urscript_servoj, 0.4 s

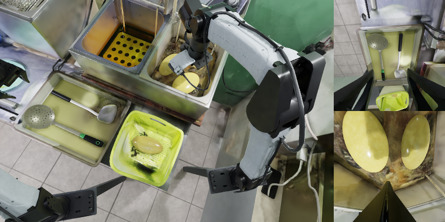R joints 16 122 105 -64 9 -104, 440 -202 274, 19 -12 -98, 86 49 11, 0. L joints 18 128 108 -69 -2 -39, 413 441 245, 0 3 -100, 84 -55 -1, 68. Camera 88 -12 801, 30 -11 -95, -14 -99 7
servoj([0.2842, 2.1358, 1.8329, -1.1144, 0.1624, -1.8125]) # right
rq_move(255) # right
servoj([0.3159, 2.2382, 1.8912, -1.2126, -0.0267, -0.6740]) # left
rq_move(79) # left

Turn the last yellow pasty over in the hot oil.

servoj([0.3265, 2.1914, 1.9255, -1.1440, 0.0428, -1.5127]) # right
rq_move(77) # left
